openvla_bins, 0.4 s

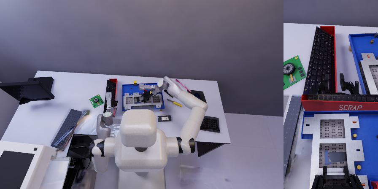R 9 33 1352, -64 42 64, -6 -86 51, 38. L -247 55 1314, -5 -46 89, 100 -5 3, 25. Camera 1288, 0 -51 -86

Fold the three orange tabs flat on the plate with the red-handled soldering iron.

128 131 133 128 128 128 0 128 128 128 128 128 128 95
